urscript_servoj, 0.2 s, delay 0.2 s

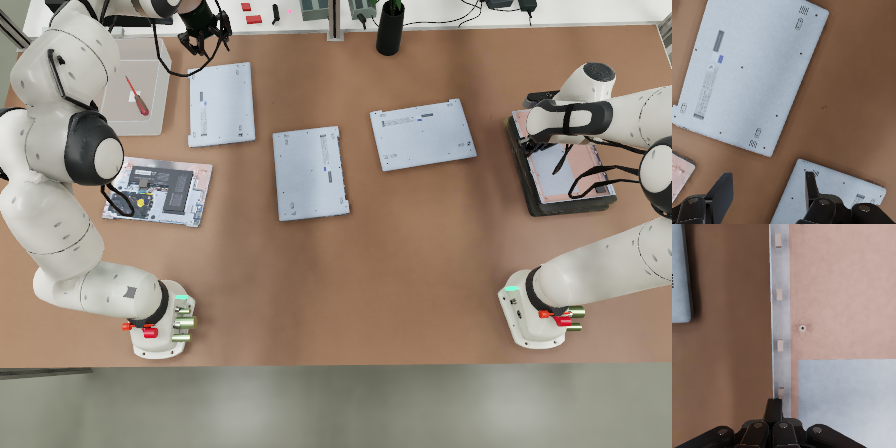R joints 14 -1 -20 -151 0 147 -11, 412 -568 116, -3 2 -100, 10 -99 -2, 2. L joints -12 23 -4 -85 -4 108 -40, 656 336 310, -4 -13 -99, 47 -88 9, 56. Camera -151 20 1221, 31 0 -95, -3 -100 -1
servoj([0.2384, -0.0177, -0.3420, -2.6307, 0.0073, 2.5733, -0.1987]) # right
rq_move(251) # right
servoj([-0.2116, 0.4044, -0.0664, -1.4822, -0.0750, 1.8824, -0.6927]) # left
rq_move(93) # left

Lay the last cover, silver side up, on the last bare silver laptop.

servoj([0.2336, -0.1344, -0.2973, -2.5854, -0.0779, 2.4395, 0.1589]) # right
rq_move(255) # right
servoj([-0.2038, 0.2720, -0.1186, -1.6750, -0.2133, 1.9992, -0.6148]) # left
rq_move(94) # left
